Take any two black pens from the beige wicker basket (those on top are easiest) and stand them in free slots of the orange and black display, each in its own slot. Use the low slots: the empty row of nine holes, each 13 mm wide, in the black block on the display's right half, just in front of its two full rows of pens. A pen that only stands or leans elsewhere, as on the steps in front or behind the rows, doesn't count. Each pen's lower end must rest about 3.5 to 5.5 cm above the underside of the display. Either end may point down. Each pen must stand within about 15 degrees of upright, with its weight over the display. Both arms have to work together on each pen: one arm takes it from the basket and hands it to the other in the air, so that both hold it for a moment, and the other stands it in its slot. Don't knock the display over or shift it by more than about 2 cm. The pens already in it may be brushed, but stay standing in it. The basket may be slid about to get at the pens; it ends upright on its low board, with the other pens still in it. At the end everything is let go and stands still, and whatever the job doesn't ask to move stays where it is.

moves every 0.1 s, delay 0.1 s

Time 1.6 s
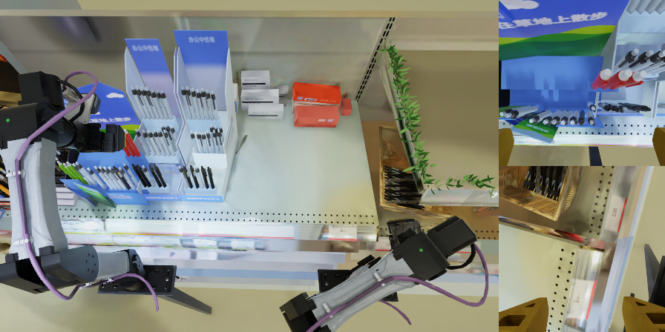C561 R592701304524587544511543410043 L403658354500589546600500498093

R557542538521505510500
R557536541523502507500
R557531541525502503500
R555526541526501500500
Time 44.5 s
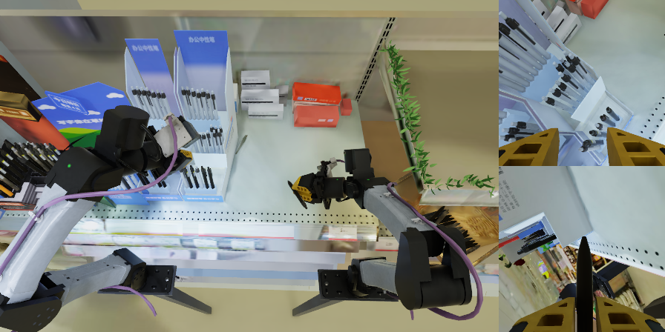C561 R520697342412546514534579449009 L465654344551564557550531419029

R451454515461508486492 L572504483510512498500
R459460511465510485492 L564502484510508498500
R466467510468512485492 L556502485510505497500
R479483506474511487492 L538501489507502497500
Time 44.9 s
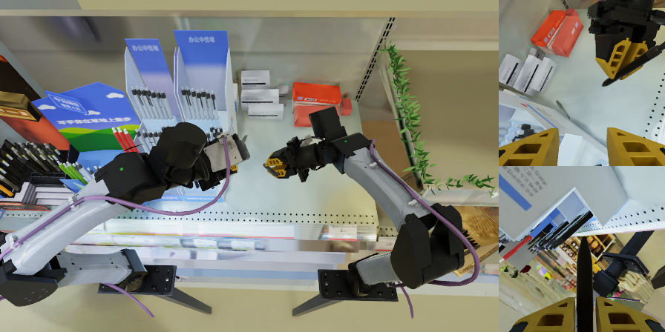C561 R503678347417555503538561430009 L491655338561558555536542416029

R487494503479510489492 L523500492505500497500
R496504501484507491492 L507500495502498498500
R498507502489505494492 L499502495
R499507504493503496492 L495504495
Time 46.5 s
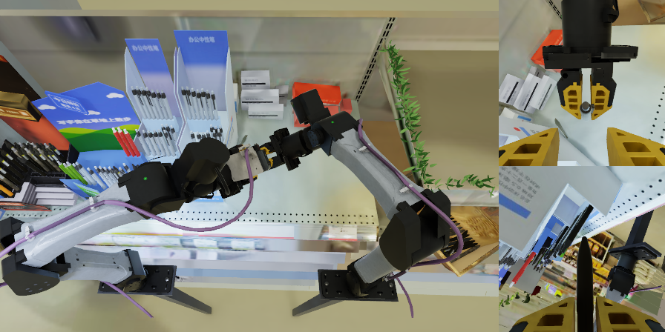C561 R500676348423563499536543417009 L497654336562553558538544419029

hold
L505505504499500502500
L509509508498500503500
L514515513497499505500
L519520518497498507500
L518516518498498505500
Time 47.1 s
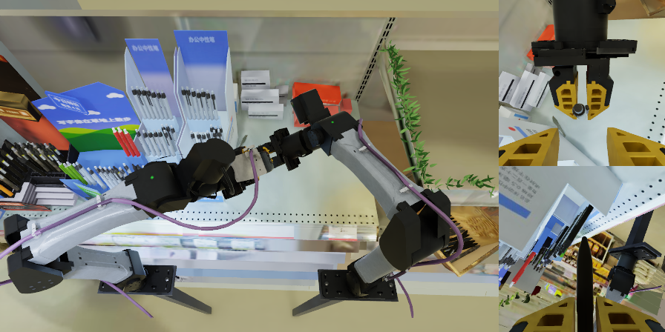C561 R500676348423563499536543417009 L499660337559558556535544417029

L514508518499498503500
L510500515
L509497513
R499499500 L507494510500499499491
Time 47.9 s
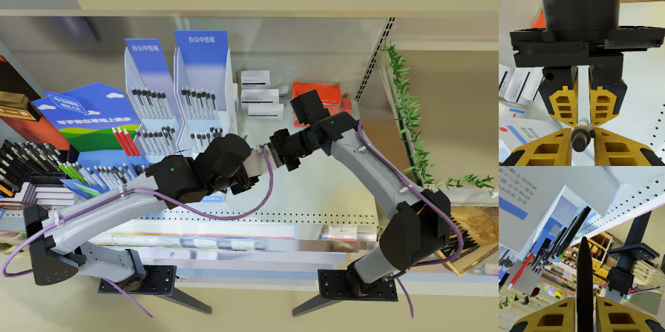C561 R500677348423564499536542417009 L501664341554562557536544418010

R499498501 L508496505501501499491
R499499501 L508496504501501498491
R498499500 L507496504
R498499500 L507496503
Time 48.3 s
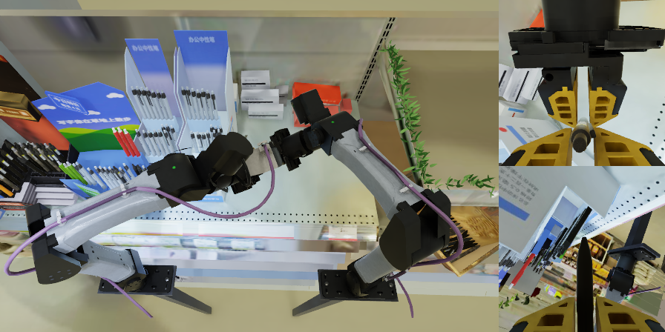C561 R500677348423564499536542417009 L501664342554563556536544417010

R498499500 L507496503
R498499500 L507496503
R499498500500499501518 L507496503
R499498500500499501518 L507496502502501498491
R504493501501501502514 L506496502
R511489502503503502500 L501494502
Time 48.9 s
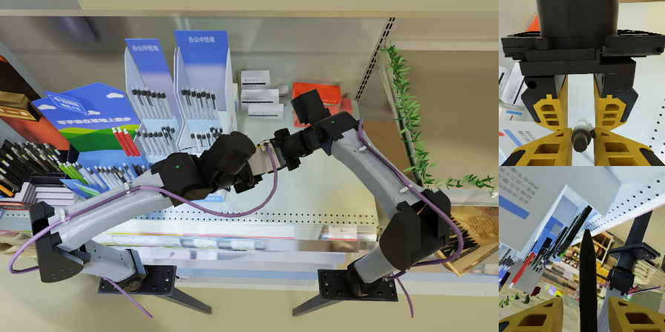C561 R500676348423563499536542417026 L503665342554563556536543417010

R528479501507507502500 L498493501
R543469499512511501500 L498495500
R564462490518514496500 L491495496498500499491
R576464480521514490500 L483496494495499498491
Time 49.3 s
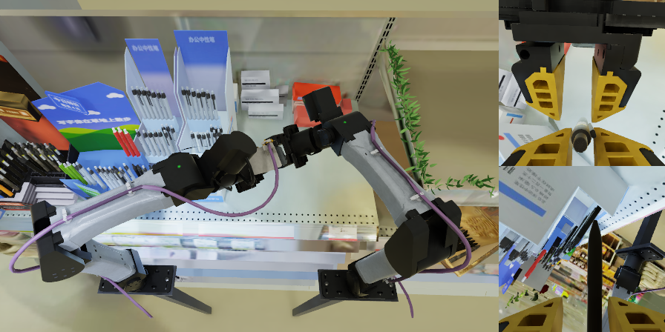C561 R509667349421560512527552419026 L504664342555562556536543417010

R584476472521514482500 L466496485489497497491
R587488468519515476500 L448497478482495496491
R588497463516515470500 L426503472476491496491
R588500459515515467500 L414514468471488497491
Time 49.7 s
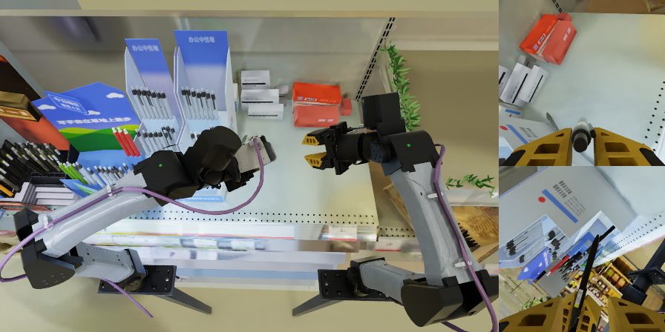C561 R533655342434563541521568429026 L493657340560560553541534415010

R588501454513515463500 L407525468471485500491
R587499451512516460500 L408530469471482502491
R584504446506517457500 L408533472475479504491
R582510442501519456500 L409533475478476504491
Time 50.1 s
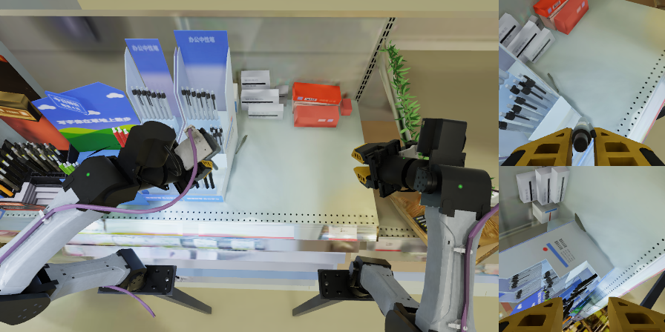C561 R560652331468571563527571435026 L465655336554565553559516421010

R576518441492520458505 L409534476481472505491
R570522441487521461505 L411532477484469506491
R561525443481519466500 L414530477487467507491
R559530445478519471500 L417530479489466508491
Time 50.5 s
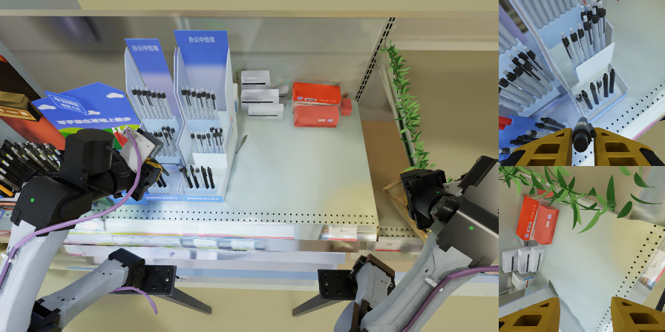C561 R585654315516576563527558423030 L434656335530569566585512448010

R558541449476515479500 L421528481491466509491
R561547452476512484500 L425525482493467509491
R563552461481505487505 L427521486496469509491
R566553470485498487505 L427519490497470508491
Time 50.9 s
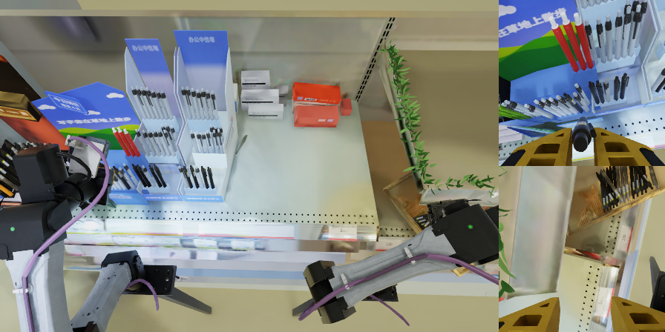C561 R602668301536584541514539409032 L405658331491569572597521492010

R568557476490494489505 L426515495501473508491
R568558481494490489500 L425509501504476508491
R566560484497488488500 L422511507505480505491
R564560486499487486500 L420513512506484503491
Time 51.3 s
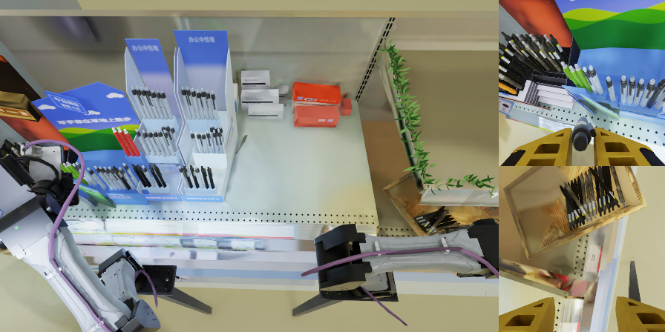C561 R620689294535586537515534407037 L379658329460564566592529528010

R561562487500486484500 L422523519506490497491
R559563487501486483500 L427530525507496493491
R556563487502486481500 L446537534504503488491
R554565487502486480500 L464542539501507485491
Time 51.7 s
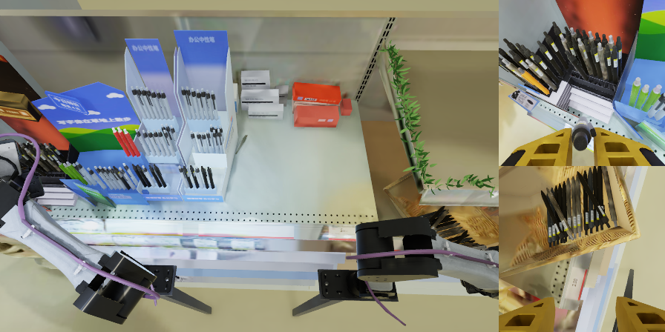C561 R635713290533584544525537410037 L353667335456565562589522540010

R547558488501487479500 L484535534500508487491
R541551488500488478500 L494520527500507491491
R532533490499490479500 L502504518502506496491
R524522492499492482500 L504498511502504498491
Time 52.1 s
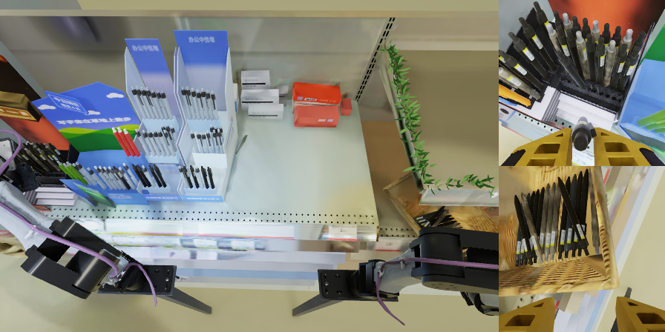C561 R646733287537578550537537415037 L347677343467571562593513535010

R514509494498494486500 L506501506501502497491
R506504496499496491500 L507503504500502497491
R499503496499498495500 L507503504500502496491
R496505496 L507504503500502496491
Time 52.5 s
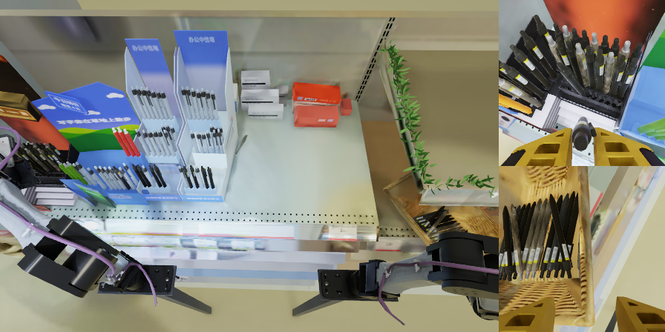C561 R652734287544574551544532416037 L347676344467570563593513534010

R494506496 L506504502500502496491
R492506496 L506505501500501497491
R493506497 L505505500499500497491
R495504499 L504505499
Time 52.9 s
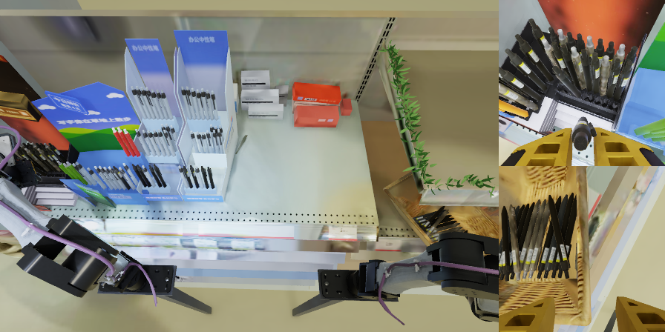C561 R650735286544574551545531416037 L347676345469570564594512532010

R498502500 L503505498
L502504498
L501504498
L501503498
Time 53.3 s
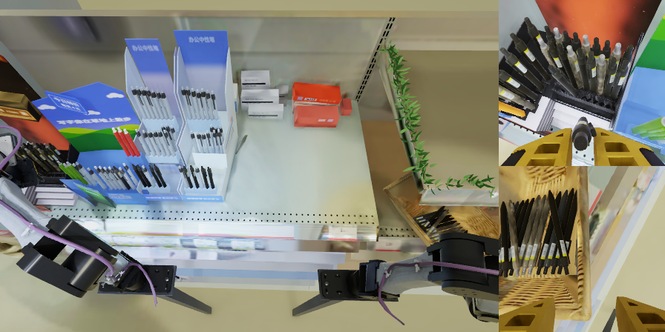C561 R650736286544574551545530416037 L348676345470571564594511532010

L500502499
L500502499
L500502499
hold
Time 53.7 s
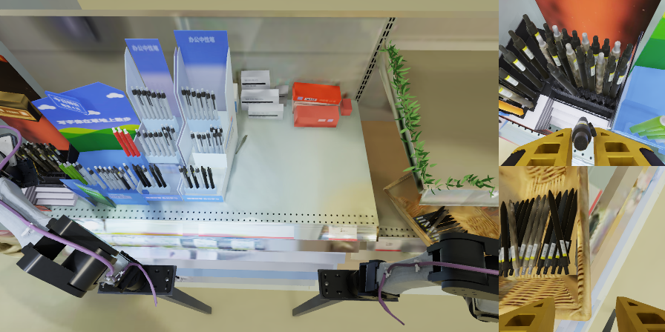C561 R650736286544574551545531416037 L348676345470571564594511533010

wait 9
R503505503 L499503501
R507510507 L499504503499501499491
R512517513 L498504513499504498491
R516521517 L498505524498506498491
R518519517 L497502529499507499491
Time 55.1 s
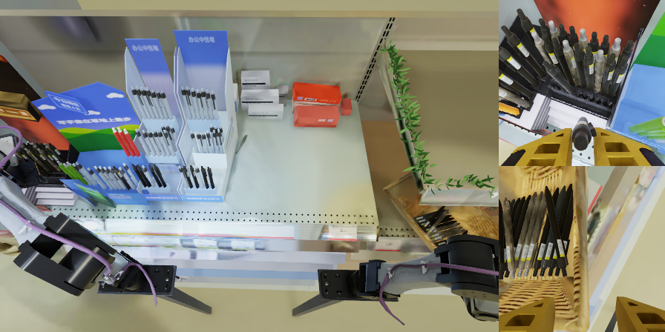C561 R651741289542574553545533417037 L349681347474574562595507530010

R520515513498501497500 L495495528500507500491
R519507506497502496492 L492491520501504502491
R517504502497503497492 L492492516501503502491
R514501499496503497480 L495494510
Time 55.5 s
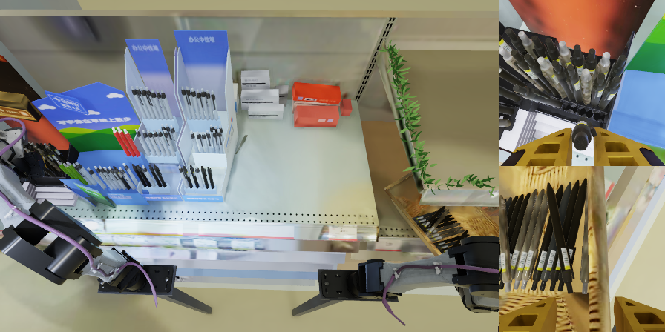C561 R653746293542573554546534418030 L348683354480576562597505525010

R512500498496502498484 L494494508501501502491
R511500499496502498492 L494491506502501502491
R508500500497500499500 L494490506502501503491
R508500500497500499500 L495488506502501503491
